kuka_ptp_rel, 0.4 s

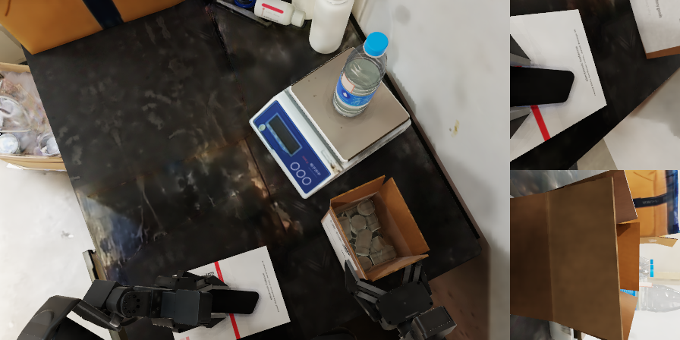R joints 47 -22 -3 -137 -16 10 3, 333 -213 90, 93 28 -26, 29 -96 0, 84. L joints -14 49 -43 -128 -1 37 -62, 280 58 20, -11 -63 -77, -98 17 0, 42. Camera 311 -36 866, 23 0 -97, -12 -99 -3

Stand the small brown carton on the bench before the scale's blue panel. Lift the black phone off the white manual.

R: PTP_REL {A1 0.95, A2 -0.36, A3 -1.86, A4 -4.59, A5 -1.62, A6 3.97, A7 -0.45}
R: GRIP(74.9)
L: PTP_REL {A1 0.34, A2 0.97, A3 1.07, A4 -1.36, A5 0.68, A6 -0.10, A7 0.09}
L: GRIP(33.8)
